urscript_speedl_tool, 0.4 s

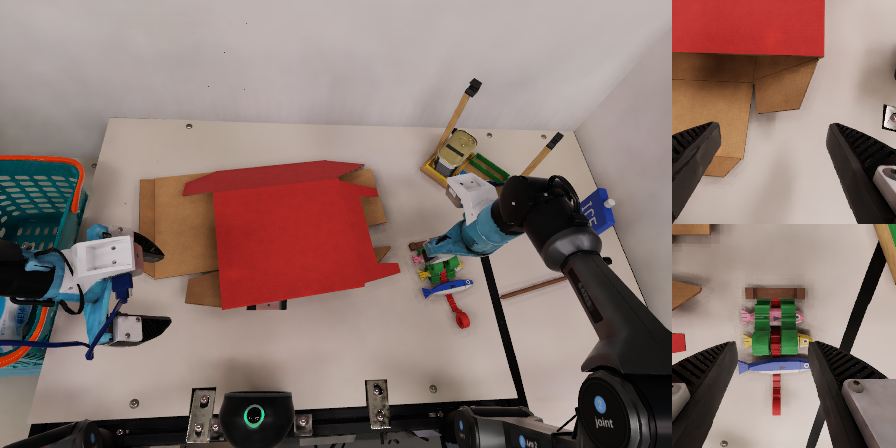R 272 628 295, -4 99 16, 95 -1 30, 63. L -212 622 207, 58 79 19, 25 5 -97, 92. Camera 711, 9 88 47, 99 -10 0

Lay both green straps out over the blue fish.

speedl(in_tool([-0.018, -0.004, 0.079, 0.00, -0.16, 0.00]), a=5) # right
rq_move(78) # right
speedl(in_tool([0.000, 0.000, 0.000, 0.00, 0.00, 0.00]), a=5) # left
rq_move(0) # left
